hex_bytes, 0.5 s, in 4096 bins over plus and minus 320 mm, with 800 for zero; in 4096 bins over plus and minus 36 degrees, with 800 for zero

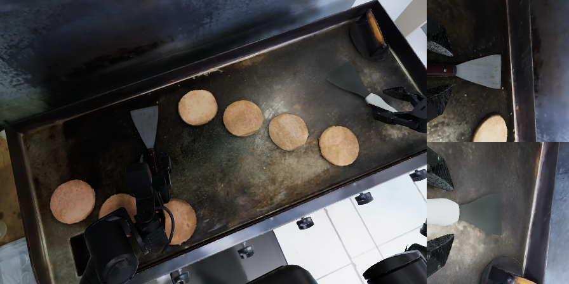R 488 784 377, -54 57 61, 75 0 66, 64. L -176 781 201, -18 57 80, 98 0 22, 44. Camera 805, 0 96 29, 100 0 0

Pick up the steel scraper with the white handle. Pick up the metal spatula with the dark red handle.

7E57FF8197E780F8256B77EA80281A800800800A65
